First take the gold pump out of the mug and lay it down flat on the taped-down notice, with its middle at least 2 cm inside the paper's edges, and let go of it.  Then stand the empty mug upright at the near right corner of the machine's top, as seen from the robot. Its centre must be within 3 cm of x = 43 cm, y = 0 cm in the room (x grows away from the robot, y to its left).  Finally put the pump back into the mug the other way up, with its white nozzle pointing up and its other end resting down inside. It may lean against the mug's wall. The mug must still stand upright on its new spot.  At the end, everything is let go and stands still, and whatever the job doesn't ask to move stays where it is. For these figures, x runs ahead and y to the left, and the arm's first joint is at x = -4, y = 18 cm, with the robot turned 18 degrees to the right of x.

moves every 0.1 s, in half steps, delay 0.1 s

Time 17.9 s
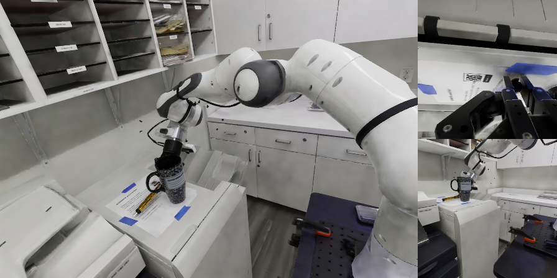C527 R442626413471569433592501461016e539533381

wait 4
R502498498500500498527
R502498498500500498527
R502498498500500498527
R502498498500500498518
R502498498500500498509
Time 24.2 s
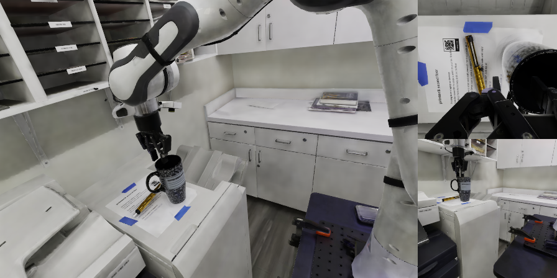C527 R451591398502600499584497446043e548486343

R493524508
R493520508
R493514508
R493510508498500500460
R493508508498500500460
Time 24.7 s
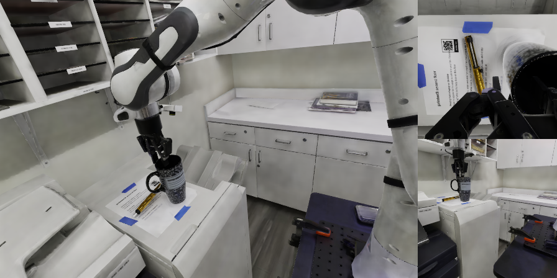C527 R451593398502600499584497446039e547486343

R493508508498500500460
R493508508498500500469
R492506505500500500479
R492502503500500500488
R494498502500500500493
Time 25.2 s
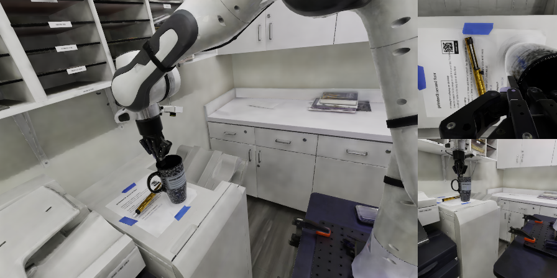C527 R450594398502600498584497445006e547487344

R494498502500500500493
R496498502500500500493
hold
hold
hold
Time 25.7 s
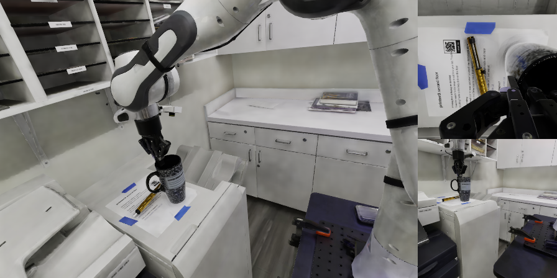C527 R450594399502600499584497445006e547487344

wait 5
R504484498
R508468497
R533460492
R559454486
R588460478
R608468471
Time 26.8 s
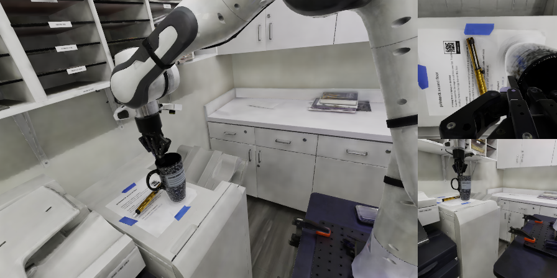C527 R452591399503600498583497445006e549485343

R602478469
R594488468
R582494472
R570498475500496506493
R562498480500496506493
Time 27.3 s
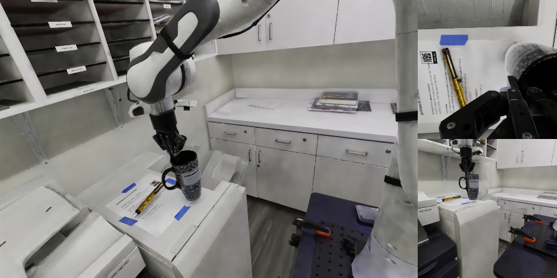C527 R466591395505600498583495444006e557480339

R551496483500496506493
R537500487502498506493
R527502488501498508493
R519506489501498508493
R517508491500498506493
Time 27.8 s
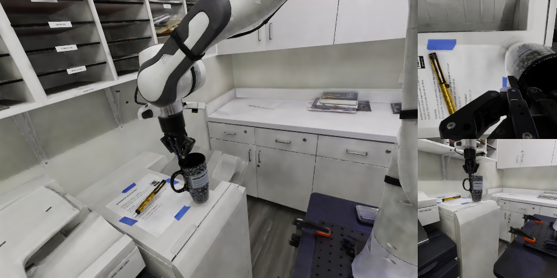C527 R471593394505600498583495444006e560479337

R517508493500498506493
R514504495500498506493
R512500497500498506493
R512500497500498506493
R512500497500498506493
R512500497500498506493
R512500497500498506493
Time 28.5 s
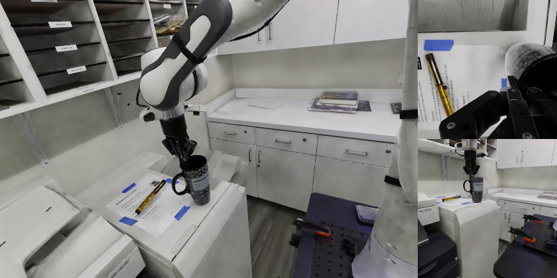C527 R471595394505600498583495445006e560478337

R510500495
R510500495
R508500495
R504500496
R502500496
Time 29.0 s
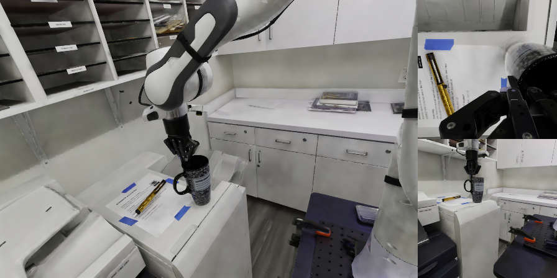C527 R473594393502600498584497445006e562478336

hold
hold
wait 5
R498500498500500500537
R498500498500500500537
R500500498500500500535
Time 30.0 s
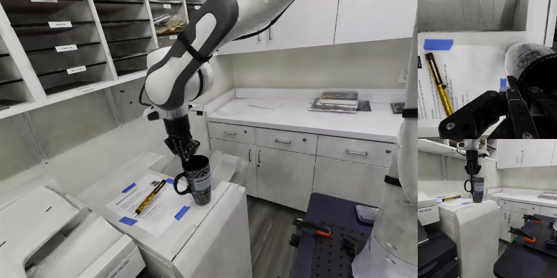C527 R473594393502600498584497445017e562477335

R500500500500500498526
R500500500500500498517
R500500502500500500508
hold
hold
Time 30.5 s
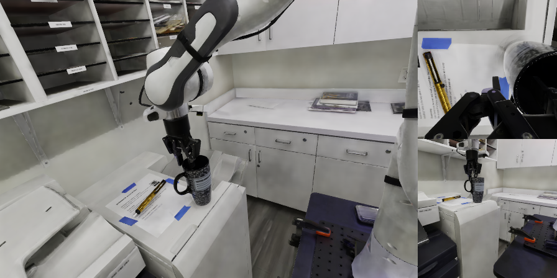C527 R473595393502600498584497445043e563477335

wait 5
R498468502
R498438502
R482408497508496497500
R466388492515494493500
R443420486525490488500
R423460481531490484500
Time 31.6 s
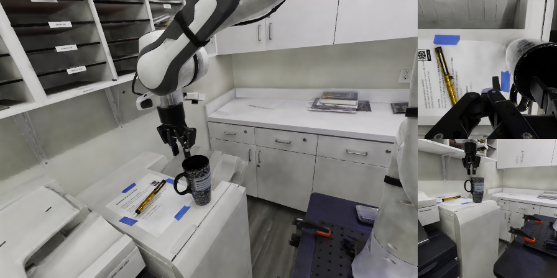C527 R469581393503600503586499448043e563477333

R425496483531492484500
R421530487529494484500
R420552495527494484500
R418560498527496484500
R416568500525496486500
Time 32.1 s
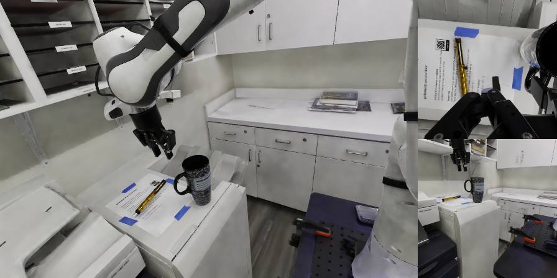C527 R456583388510597521589500455043e555480333

R416572498525496488500
R420572499523496490500
R422574499523498490500
R424574499523498492500
R428572501521498491500
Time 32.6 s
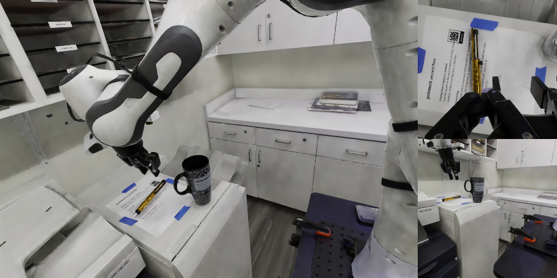C527 R443596385515593533592500460043e541488335

R444554504517500493500
R449546507516502495500
R455538509514502495500
R459534509514502497500
R466530506514502497500
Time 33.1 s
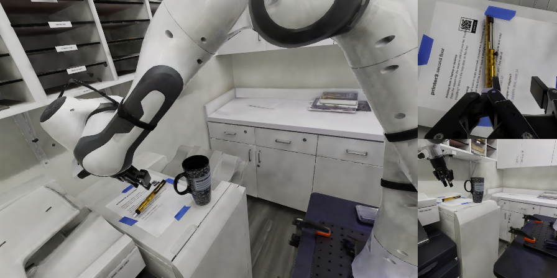C527 R435605384517590539593499462043e532496336

R470528506512502497500
R474522506512502497500
R476520506510502499500
R477518508510502499500
R479518509510502499500
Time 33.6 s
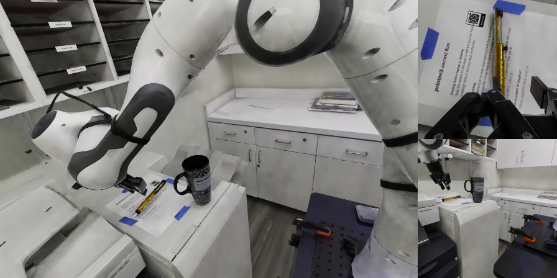C527 R431609383518589542593499464043e527500336

R481516507510502499500
R485514507510504499500
R487508507508504499500
R491506507508504501500
R491502507508504501500
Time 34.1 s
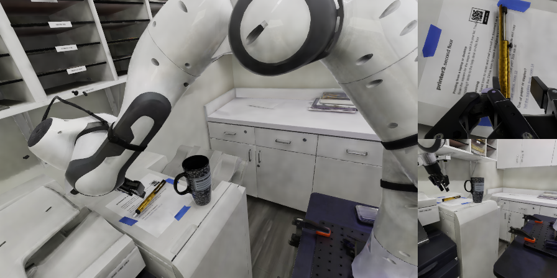C527 R430611383518588544593499464043e525502335

R493502508508504501500
R493502508506504500500
R496504506
R496504504
R498502502
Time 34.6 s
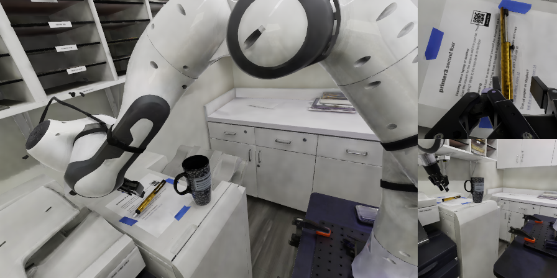C527 R429611384519587546593500462043e525503335

R500500502
R500500500
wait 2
R497500488490500503500
R494502478481500507500
R489502463471500512500
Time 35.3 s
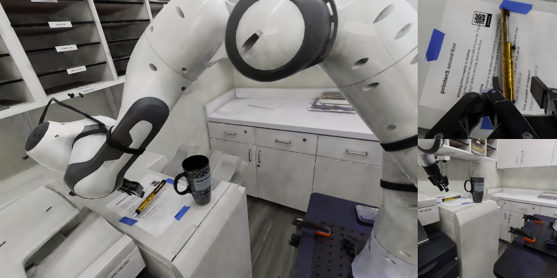C527 R429611384519587545592500461043e524504336

R485502457463498515500
R487500461463496515500
R494496474471496512500
R498496476475494510500
R498496472475494510500
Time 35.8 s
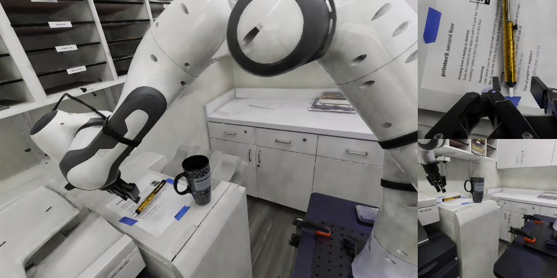C527 R426612379514594531592500460043e526503338

R498496466475494510500
R498496468475494512500
R500496468475496512500
R504494474477496510500
R507494480483496509500
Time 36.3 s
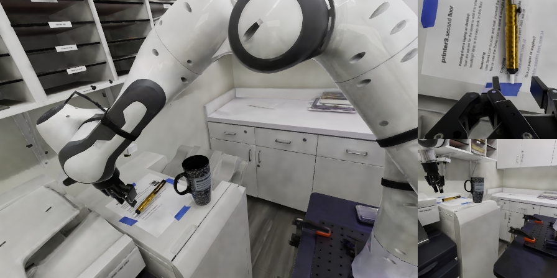C527 R424613375510597521592499460043e526503340

R509492485487494507500
R509492485490494505500
R509494485492494505500
R511492487492496505500
R513494491494496504500
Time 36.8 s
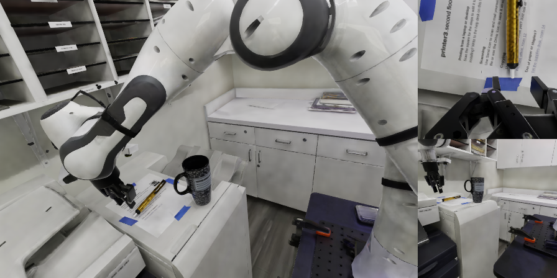C527 R423612374507598518592500461043e528502341

R512496495
R510500497
R504504496
R500504496
R496504498
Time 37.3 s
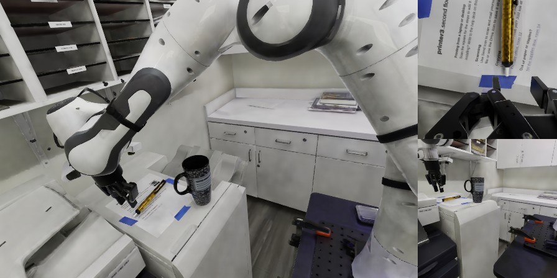C527 R425612373506599516593500463043e530500342

R496502502
R496502502
R496502502
R496502502
R496502502
R496502502
R496502502
R501506518510502497500
R508512535519502493500
R513530549527502490500
R515544551531502488500
R511544541527502488500
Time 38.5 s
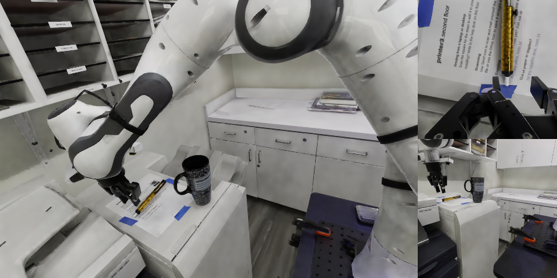C527 R427614378509597523593500463043e528501341

R504544526521502491500
R497538516514502495500
R493534514510502499500
R489528513508502501500
R489526513508502501500
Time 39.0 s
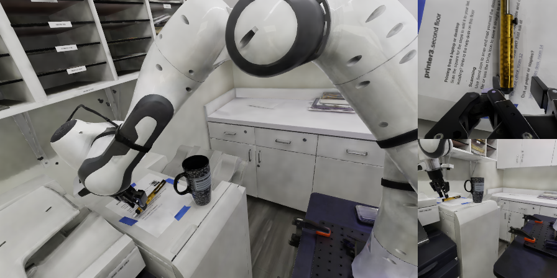C527 R429622380513595528593498463043e525505341

R489522513508502501500
R489520511508502501500
R489520509508502501500
R489520509508502501500
R489514509508502501500
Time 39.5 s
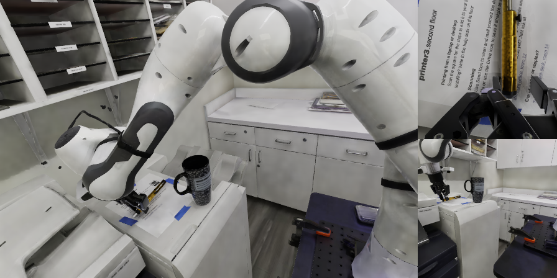C527 R429626380513595528593498463043e524506341

R489510509508502501500
R489504511508502501500
R489502511508502501500
R489500511508502501500
R491502509508502501500
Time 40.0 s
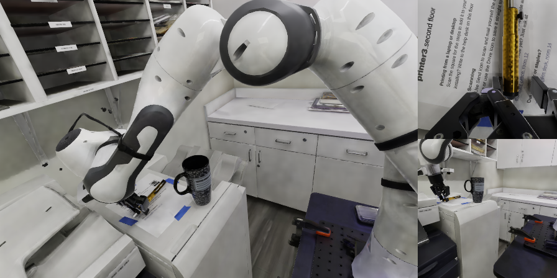C527 R429627380513595529593498463043e523507341

R491502507506500500500
R496502504504500500460
R498502502502500500460
R500500502502500500460
R504502500500500500469
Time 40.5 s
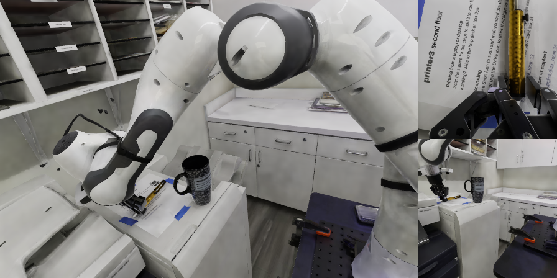C527 R427627381513594532593500462021e523508341

R504502500500500500478
R504502498500500500480
R504502498498500500480
R504502498498500500480
R504502498
R504502498
R504502498
R504502498
R504502498
R504502498
R504502498
R504502498
R504502498
R504502498
R504502498
R504502498
R504502498
R504502498
R504502498
R504502498
R504502498
R504470498
R506438498
R520394501490500503490
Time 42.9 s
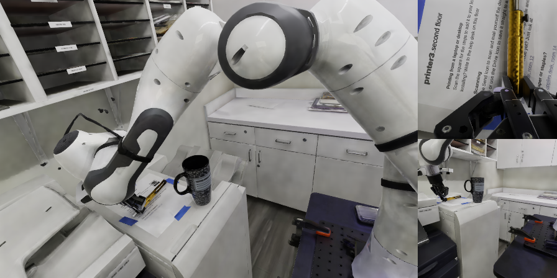C527 R428626382513594531592500462019e525506341

R534354506483500509490
R559332512473502514490
R555364510479500511490
R571370511475500512490
R576376505469500514490
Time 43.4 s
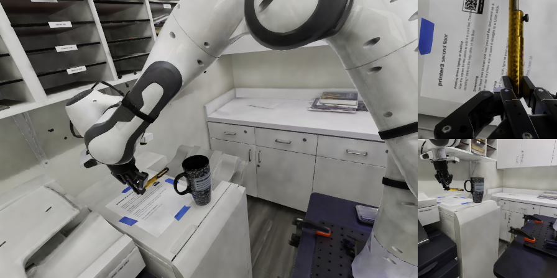C527 R434606385506598518591502459019e537494343

R582368506463500517490
R587354512460500521490
R593346514460500521490
R594346510460500521490
R592346506460500523490
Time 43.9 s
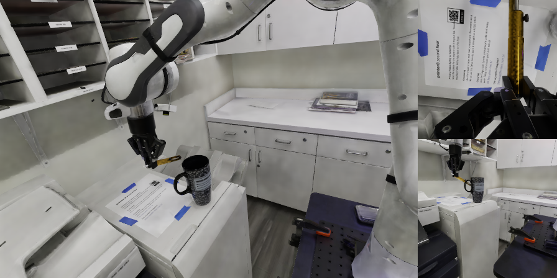C527 R449584390492599491589503454019e554483342

R586348502458498523490
R584350502458498523490
R580354501458498525490
R576356503456498527490
R564366496456498527490
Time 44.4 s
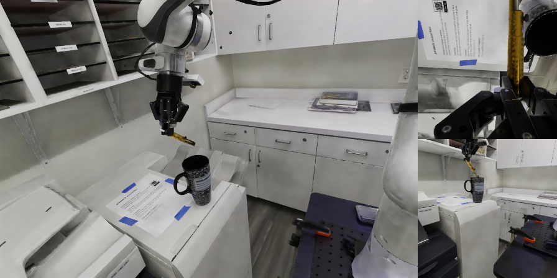C527 R467560393477591465586502449019e567476338

R555374492454498529490
R541394483454498529490
R534408476454496529490
R524428468456496529490
R517442463460496527490
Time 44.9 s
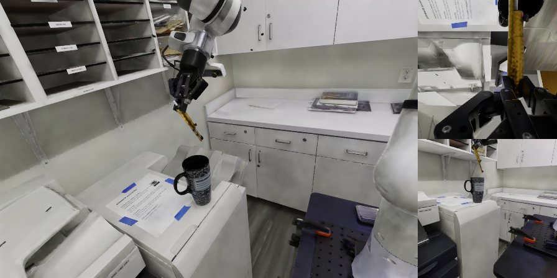C527 R477545392461571442583501445019e573475338

R508458466468496522490
R502472466475494518490
R498478468479494515490
R496480468481492515490
R498480470483494515490
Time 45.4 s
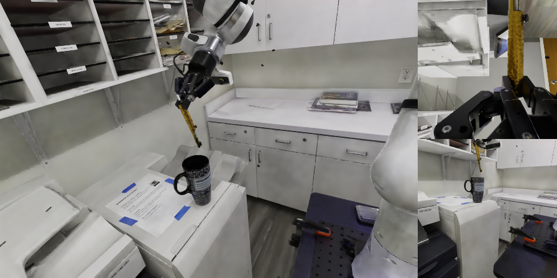C527 R478543388453556432582499443019e574475339

R498480472483494515490
R500480474485494513490
R499478480489492511490
R499476484493492510490
R499472488497492508490
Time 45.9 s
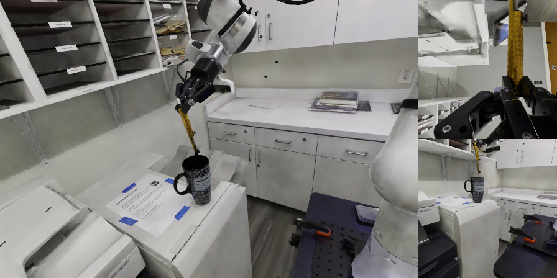C527 R478545385451549428582498442019e574475339

R499470492499492508490
R499470492500492506490
R499470492500492506490
R498472494500494504490
R498478498502496504490
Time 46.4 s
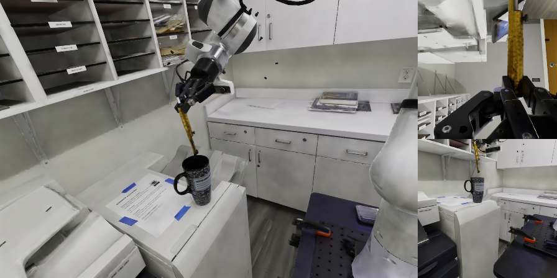C527 R478543383451547426583499444019e574475339

R498486500
R498494500
hold
hold
R500504498
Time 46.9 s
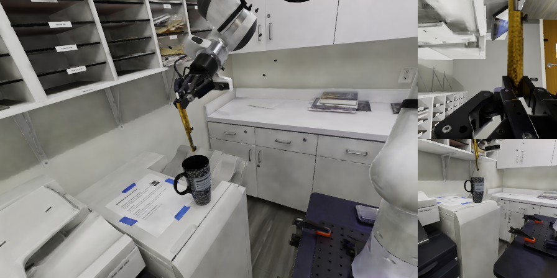C527 R478541384451547426584501445019e574475339

R500504498
hold
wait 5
R500530500
R500556500
R500582502
